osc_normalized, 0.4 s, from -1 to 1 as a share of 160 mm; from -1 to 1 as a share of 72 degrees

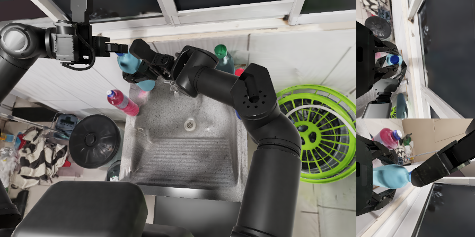R 574 194 186, 34 85 -41, 93 -37 1, 78. L 574 178 286, 47 -6 -88, -12 -99 0, 31. Camera 150 -200 948, 26 23 -94, 6 -97 -22

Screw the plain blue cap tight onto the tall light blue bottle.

[-0.004, -0.002, -0.007, 0.000, 0.002, 0.001, -0.35, -0.003, -0.002, -0.001, -0.003, 0.002, -0.358, 0.58]
